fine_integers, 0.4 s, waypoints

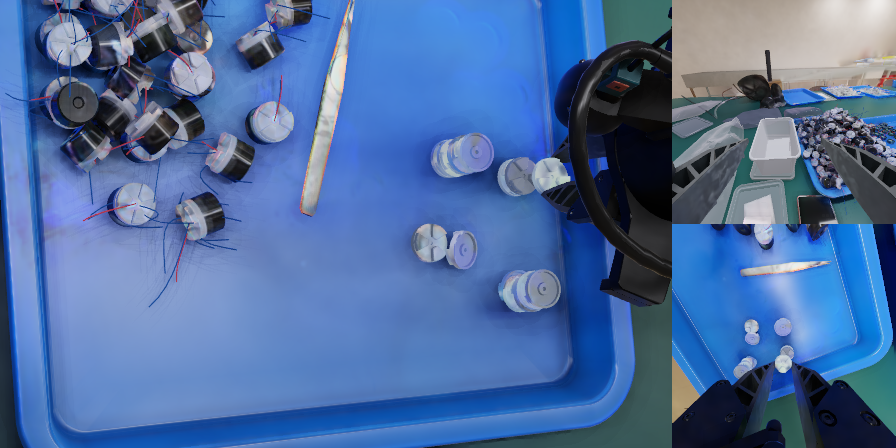R 242 -245 52, 0 1 -100, 94 -34 0, 18. L 360 208 197, 96 -10 -26, -11 -99 -2, 83. Camera 157 207 726, 8 -43 -90, -3 -90 43
24235,-24531,5175,-25708,-17989,-54,1788,35989,20829,19737,24526,-1545,18726,8260

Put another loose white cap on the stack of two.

24595,-24690,5174,-25734,-18010,-83,868,35989,20828,19737,24526,-1545,18726,8260
